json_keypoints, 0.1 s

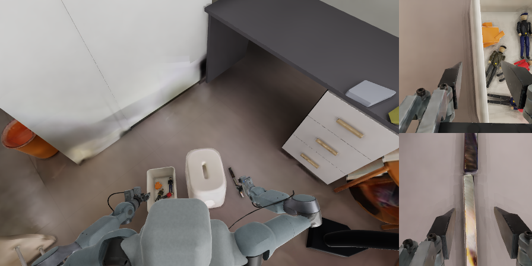R 412 -341 45, 46 18 -87, 36 -93 1, 44. L 329 290 141, 51 -15 -85, 6 -98 21, 43. Camera -6 -44 1542, 49 -1 -87, -1 -100 1
{"right": {"points": [356.7, -361.7, 148.7, 400.8, -310.8, 44.4, 424.0, -370.2, 44.7]}, "left": {"points": [267.9, 307.6, 243.2, 331.0, 259.0, 148.0, 327.1, 320.9, 134.9]}}

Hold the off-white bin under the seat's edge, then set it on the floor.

{"right": {"points": [335.6, -365.7, 185.3, 379.5, -313.8, 81.3, 403.0, -373.3, 81.2]}, "left": {"points": [242.2, 311.2, 286.6, 305.4, 261.8, 191.8, 302.0, 323.8, 178.5]}}
